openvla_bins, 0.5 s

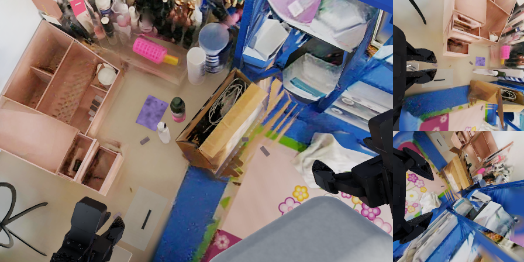R 257 34 919, -24 -29 93, 91 -39 11, 92. L -175 182 1060, 21 -27 94, 92 38 -10, 15. Camera 1138, 0 -22 -97

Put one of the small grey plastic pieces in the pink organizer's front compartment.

128 128 128 128 128 128 255 126 131 141 95 119 183 39
